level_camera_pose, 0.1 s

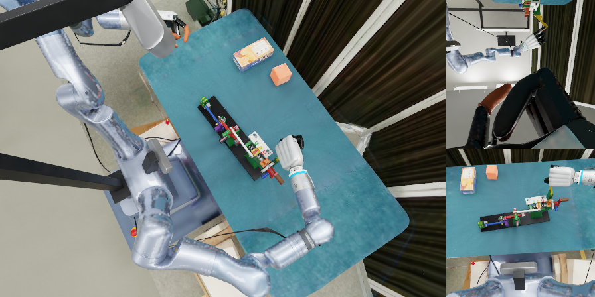R 260 781 195, 27 94 21, -59 -1 81, 24, tips -36 94 113, -58 115 139, -43 77 79, -57 76 66, -73 78 56. L -145 649 527, 59 3 -81, 81 -1 59, 26, tips 13 94 119, 35 123 141, 30 83 80, 44 81 69, 59 84 56. Camera 1051, 0 97 24, 100 0 0
R565695299527594521441499581024t500500500i500500500m500500500r500500500l500500500 L464662382559503419581499559026t500500500i500500500m500500500r500500500l500500500

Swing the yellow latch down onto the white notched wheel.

R565696299527594521441499580030i500499500 L464662382558503419581499558028t500501499
